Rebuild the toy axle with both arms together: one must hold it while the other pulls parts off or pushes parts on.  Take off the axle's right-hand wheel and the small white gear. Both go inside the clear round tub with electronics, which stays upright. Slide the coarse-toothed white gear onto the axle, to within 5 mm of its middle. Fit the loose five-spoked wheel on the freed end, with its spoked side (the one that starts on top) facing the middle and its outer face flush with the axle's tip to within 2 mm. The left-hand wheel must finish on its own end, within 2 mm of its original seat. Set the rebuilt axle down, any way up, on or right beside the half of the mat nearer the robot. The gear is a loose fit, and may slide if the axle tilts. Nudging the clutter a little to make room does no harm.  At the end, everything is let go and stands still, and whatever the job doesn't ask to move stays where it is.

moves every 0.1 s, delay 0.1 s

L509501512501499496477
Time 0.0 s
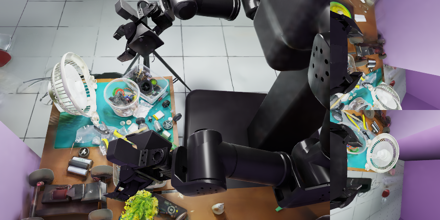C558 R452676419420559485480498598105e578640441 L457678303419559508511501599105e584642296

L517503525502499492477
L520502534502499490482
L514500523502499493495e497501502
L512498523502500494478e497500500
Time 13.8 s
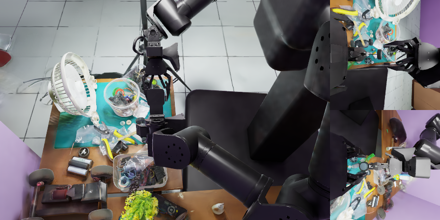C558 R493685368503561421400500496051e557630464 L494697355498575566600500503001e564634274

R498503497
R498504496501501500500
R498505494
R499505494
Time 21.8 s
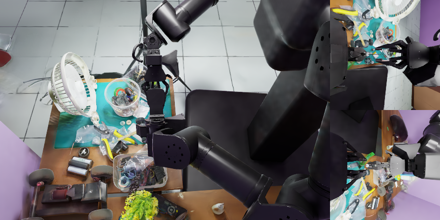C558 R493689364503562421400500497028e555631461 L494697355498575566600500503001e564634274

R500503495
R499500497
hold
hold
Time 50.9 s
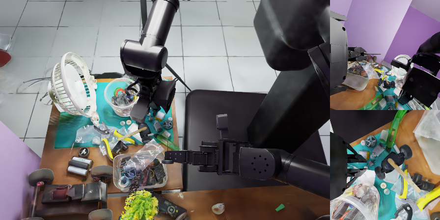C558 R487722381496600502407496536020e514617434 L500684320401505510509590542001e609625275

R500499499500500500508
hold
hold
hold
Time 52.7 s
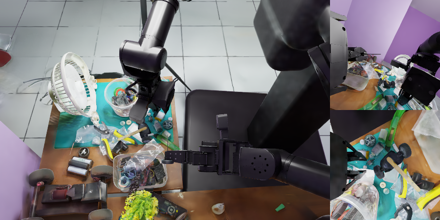C558 R486722381497600502407496537029e514617433 L500684320401505510509590542001e609625275

R499507500
R499507500
R499507500
R499507500
R499507500
R499507500
R499507500
R499507500
R499507500
R499507500
R499502501
R499497501
R499498501500500501487
R499499501500500501487
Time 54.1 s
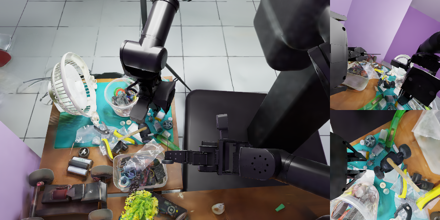C558 R486722381496600502407496537025e514617434 L500684320401505510509590542001e609625275

R499500501500500500492
hold
hold
hold
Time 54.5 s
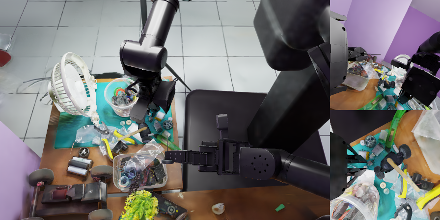C558 R487722381497600502407496537015e514617434 L500684320401505510509590542001e609625275

hold
R500501501
R500503501
R501504501
R503504500
R505503500499500499500
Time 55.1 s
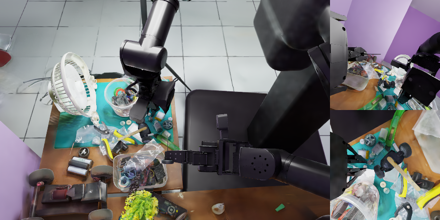C558 R486722381496600502407496537015e514617434 L500684320401505510509590542001e609625275

R507502500
R509502501499500497500
R510502501499500497500e498497502
R510502501499500497500
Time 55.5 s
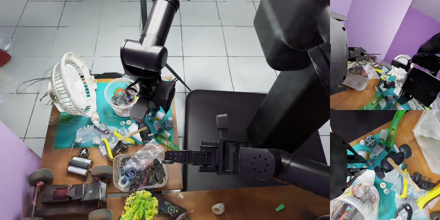C558 R487722381497600500407497537015e514617435 L500684320401505510509590542001e609625275

R509503503499499497500
R508502503
R506502503
R505503502
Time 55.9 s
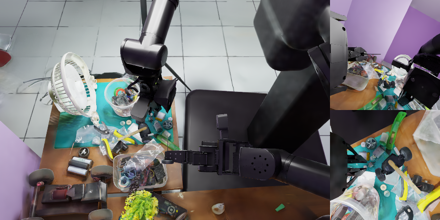C558 R488722381499600498407499537015e513616436 L500684320401505510509590542001e609625275

R505502502
R505502502
R505502502
R505502502
R505502502
R505502502
R505502502
R505502502
R504502502
R504502502
R504502502
R504502502
R504502502
R504502502
R504502502
R504502502
R504502502
R504502502
R502500501
R501497500
R501497500
R499498499
R495498499501500501506
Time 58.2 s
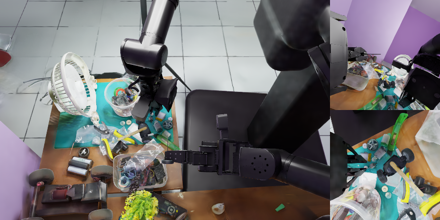C558 R490722381500600499407501537015e513616436 L500684320401505510509590542001e609625275

R493498500502500501506
R494498499
R495499498
R497499498
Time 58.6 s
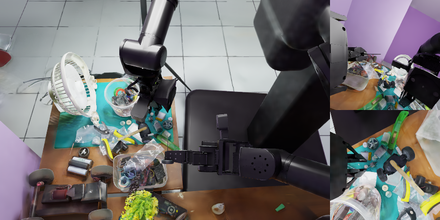C558 R489722382500600501407500537020e513616435 L500684320401505510509590542001e609625275

R497498498
R497498498
R497498498
R497499498
R498499498
R498499499
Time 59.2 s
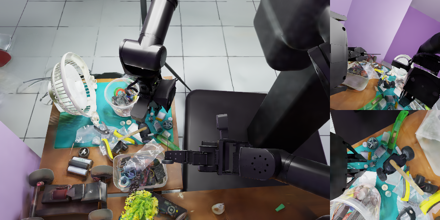C558 R488722382500600501407499537020e513616435 L500684320401505510509590542001e609625275

hold
hold
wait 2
R501503500
R501505500
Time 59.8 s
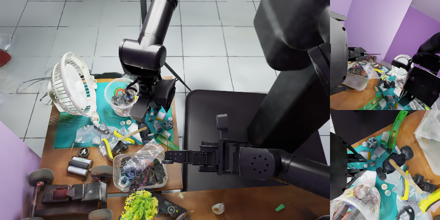C558 R488721382499600501407499537020e513616434 L500684320401505510509590542001e609625275

R502507500
R503508501
R504507504
R506506506
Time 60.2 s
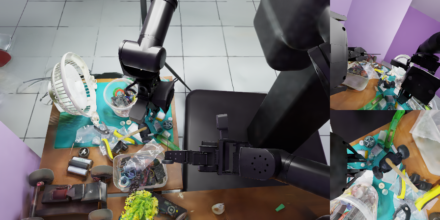C558 R486722380498600500407498536020e513616433 L500684320401505510509590542001e609625275

R506506506
R506506506
R506506506
R506506506
R506505506
R506505506
R506505506
R506505506
R506505506
R506505506
R506505506
R504502504
R503499503
R503500503
R503501501
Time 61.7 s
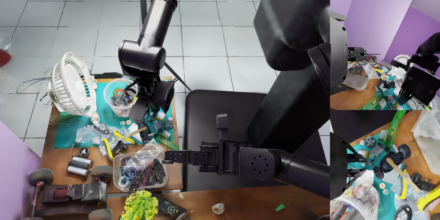C558 R487722381499600501407498537020e513616433 L500684320401505510509590542001e609625275

R503501501500500499493
R503501501500500499493
R503501501500500499495
R503501501
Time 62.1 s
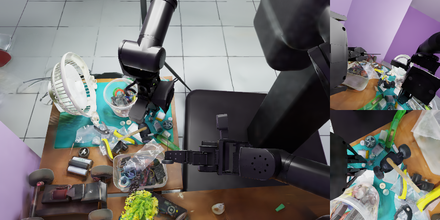C558 R487722381499600501407499537015e513616433 L500684320401505510509590542001e609625275

R502501501
R502501501
R502501501
R502502501
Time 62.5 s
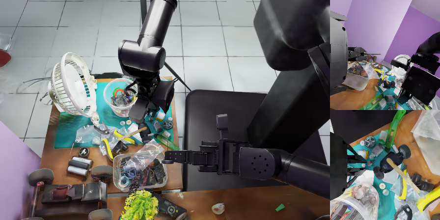C558 R487722380499600501407499537015e512616433 L500684320401505510509590542001e609625275

R502503502
R502503502
R502503502
R502503503
R502502503
R502502503
R502502503
R502502503
R502502503
R502502503
R502502503
R502502503
R502502503
R502502503
R502502503
R502502503
R501502502501500500495
R501502502501500500495
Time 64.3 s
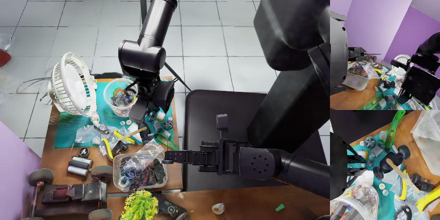C558 R487722380499600500407499536014e512616433 L500684320401505510509590542001e609625275

R501502502501500500495
R501502502
R501503502
R500503503
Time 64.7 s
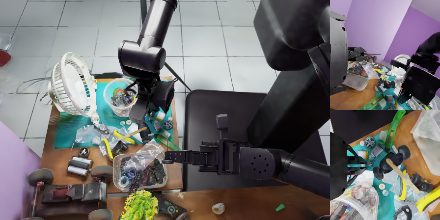C558 R487722380499600501407499536009e512616433 L500684320401505510509590542001e609625275

R501502503
R501502502
R501503502
R501503503
R501502503
R501502502
R501503502
R501503502
R501502503
R501502503
R501503502
R501503502
R501502502
R501502503
R501503503
R501503502
R501502502500500500509
R501502503500500500509
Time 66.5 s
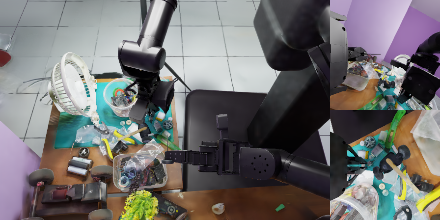C558 R487722380499600501407499536008e512616433 L500684320401505510509590542001e609625275

R501503502501500500507
R501503503
R501503503
R501502503
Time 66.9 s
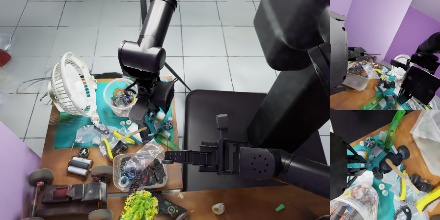C558 R487722380499600501407499536015e512616433 L500684320401505510509590542001e609625275

R501502503
R501502503
R501502503
R501503504
R502504504
R503505505
R503506505
R504506506
R504507507
R505508507
R506508508
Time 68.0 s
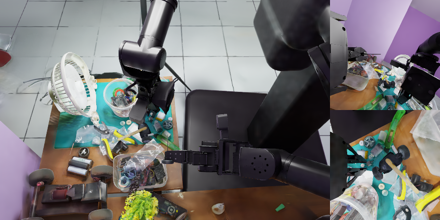C558 R487722380499600500407499536015e513616433 L500684320401505510509590542001e609625275

R506508508
R506508508
R506507508
R506507508
R506507508
R505507508
R505507507
R506507508
R506507508
R506507508
R505507508
R505507507
R506507508
R506508508
R506508508
R506508508
R506508508
R506508508501501499492
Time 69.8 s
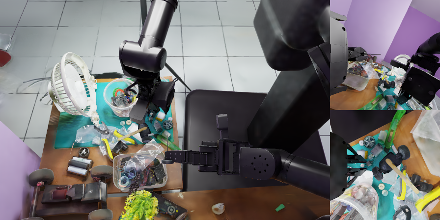C558 R487722380498600500407498536015e513616433 L500684320401505510509590542001e609625275

R506508508501501499492
R508506508501501498495
R507505507
R507505507
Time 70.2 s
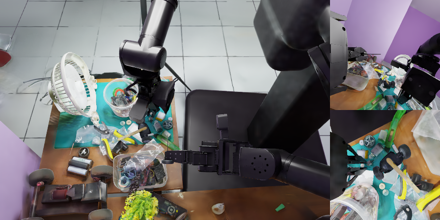C558 R487723380498600500407498537012e513616434 L500684320401505510509590542001e609625275

R506505506
R506505506
R507505507
R507505507
R506505506
R506505506
R507505507
R507505507
R506505506
R506505506
R507505507
R507505507
R506505506
R506505506
R505502505
R503500503
R502498502
R498496499
R497494498
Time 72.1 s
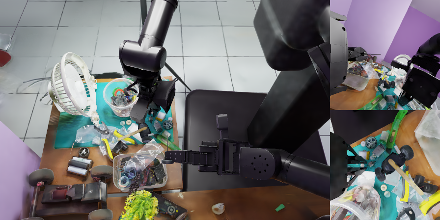C558 R488723381500600501407500537012e513616434 L500684320401505510509590542001e609625275

R497492498
R498492499
R498492500
R497495500
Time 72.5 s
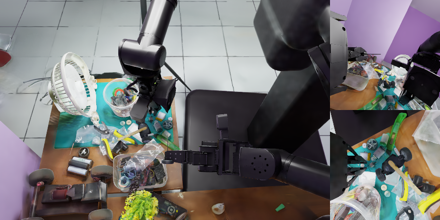C558 R489720381501600501407500537012e512615434 L500684320401505510509590542001e609625275

R496497499
R496498500
R496498500
R496498500
R496498499
R497499500
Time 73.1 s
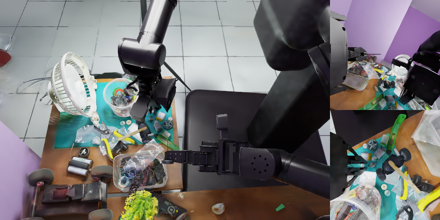C558 R488720381501600501407500537012e512615435 L500684320401505510509590542001e609625275

hold
hold
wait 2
R501490499499501501490
R502481499497502502490
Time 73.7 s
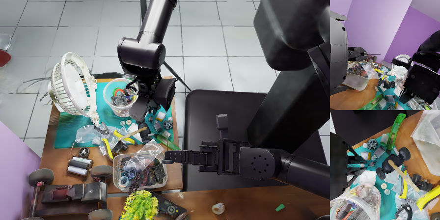C558 R488719381500600501407500537012e512615435 L500684320401505510509590542001e609625275

R503474497494504503490
R504471498492506503490
R503465498489508505490
R500461499487510507490e514493544
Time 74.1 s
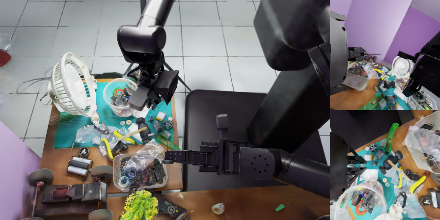C558 R488708381493600493410497543012e515614446 L500684320401505510509590542001e609625275

R497460500485510507490e514489544
R492460503486510507490
R483470509488509506490
R477480512490507505490
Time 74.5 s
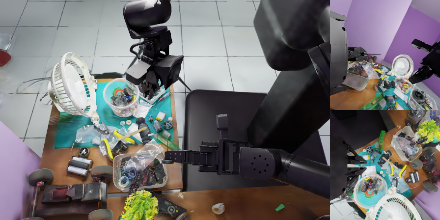C558 R484692381480595476418497556012e521611462 L500684320401505510509590542001e609625275

R472491517493506504490
R470498517494504503490
R475502516496503502490
R476507515497504502490
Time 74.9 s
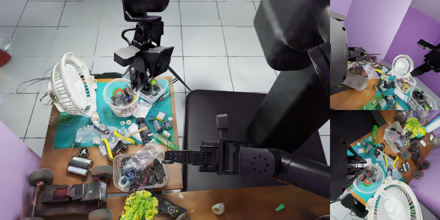C558 R473688387473591468422499562012e525607469 L500684320401505510509590542001e609625275

R478512512497503501490
R487511510
R494515505499501500490
R496517500
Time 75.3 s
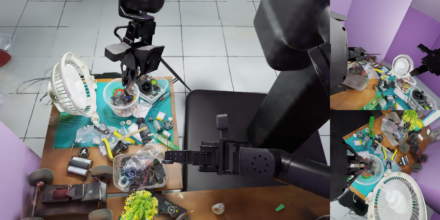C558 R465691391469589466424499565012e525606470 L500684320401505510509590542001e609625275

R498520501
R501512499
R501510499499501499490
R500510499
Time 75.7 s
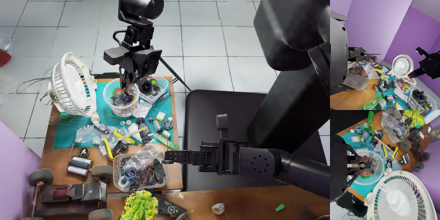C558 R463696392469588465425499566012e525608469 L500684320401505510509590542001e609625275

R501511500
R501510499
R500509499
R500510499
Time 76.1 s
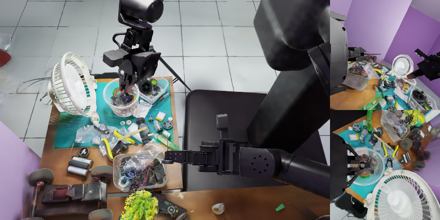C558 R462699392468588465425499566012e525609468 L500684320401505510509590542001e609625275

R500509499499500500490
R502506499499500500514
R504504499500500499513
R503503499500500499511
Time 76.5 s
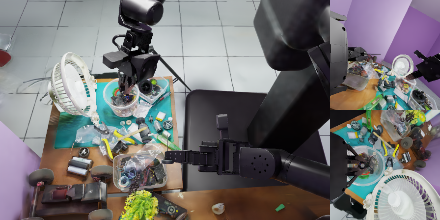C558 R461701392468588464425499566013e525610467 L500684320401505510509590542001e609625275

R503502499
R503502499
R503502499
R502501499
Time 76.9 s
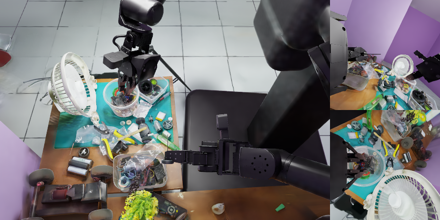C558 R462702392468588465425500566023e525610467 L500684320401505510509590542001e609625275

hold
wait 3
Re509512497
Re518523494
R501500498e523528491
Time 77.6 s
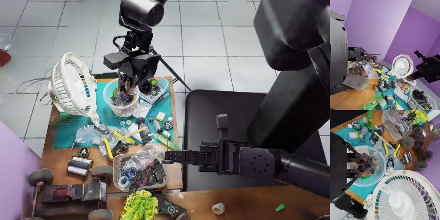C558 R462702392468588465425499566023e527613466 L500684320401505510509590542001e609625275

Re525528488
R502502502e527530485
R505504505e530531482
R503504508501502498500e532532479
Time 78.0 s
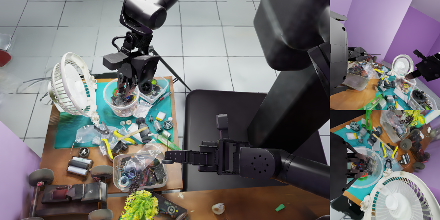C558 R461701390468587463424499564023e534622462 L500684320401505510509590542001e609625275

R501503510501503499500e532531475
R500503511501503499500e533531471
R501502510501503499500e536533465
R501502508501503499500e538533458
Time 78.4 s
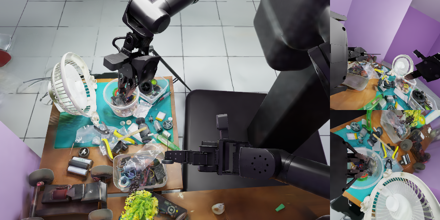C558 R462701389468587463423500564023e540628456 L500684320401505510509590542001e609625275

R502502511501504498500e536531458
R503503513502504498500e532525465
R503504516502505497500e528521471
R504504517502505497500
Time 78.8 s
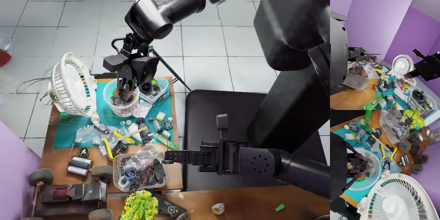C558 R461701387468587462422499563023e544633451 L500684320401505510509590542001e609625275

R504504518502506497500
R502502513502504498500e515510486
R501501511501503499500e514509485
R503502510501503499500
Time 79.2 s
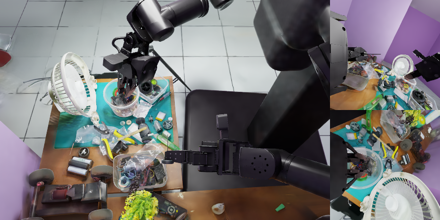C558 R462701389468587463423500564023e547635448 L500684320401505510509590542001e609625275

R502503513502503498500
R501502512502503498500
R500502509
R499502508
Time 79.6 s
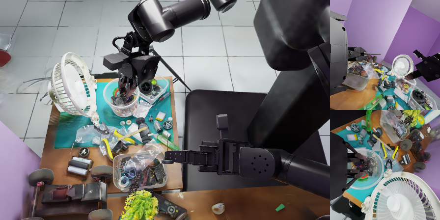C558 R462702390469588463425501566023e549636446 L500684320401505510509590542001e609625275

R499501505
R499500503
R500500502
hold
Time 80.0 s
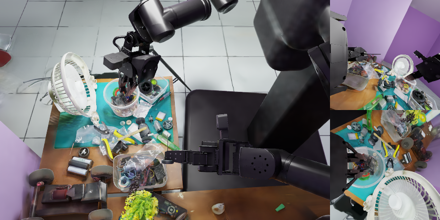C558 R462702392469588464425500566023e549637445 L500684320401505510509590542001e609625275

hold
hold
R502480502500498501500
R504460503499496501500
R511460497499494502500
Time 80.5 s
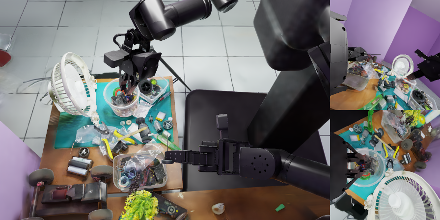C558 R464697392470588464424501565023e550636447 L500684320401505510509590542001e609625275

R519469491500493502500
R530487484500493500500
R533498481500493500500
R533504481500494500500
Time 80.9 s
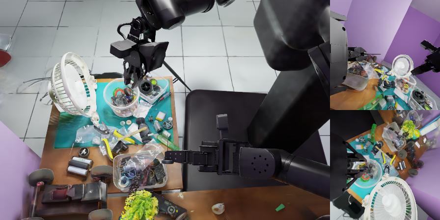C558 R471687388472587460419500558023e551635452 L500684320401505510509590542001e609625275

R533506483502494499500
R534508484504494498500
R528507487503495498500
R527511489507495497500
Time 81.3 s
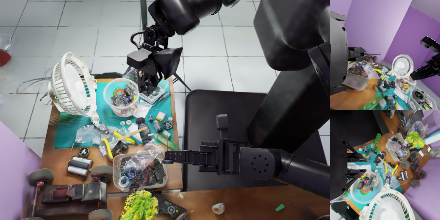C558 R484689381476589461414500552023e554636451 L500684320401505510509590542001e609625275

R529516491512495495500
R520510490508496496500
R517510492509496496500
R522516494514496495500
